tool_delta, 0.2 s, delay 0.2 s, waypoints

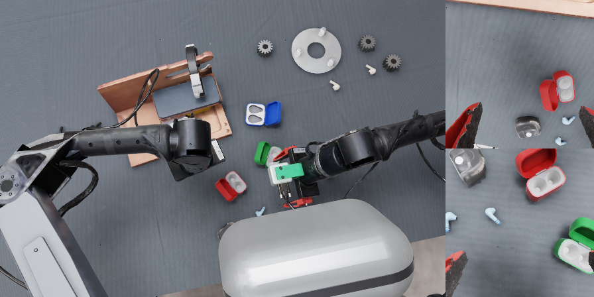R 137 921 153, -49 86 -10, -19 0 98, 98. L -54 865 177, -1 100 4, 91 -1 42, 76. Camera 1024, 0 97 25, 100 0 0

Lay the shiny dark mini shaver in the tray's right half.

R500500500501499500501 L377507575498472473501
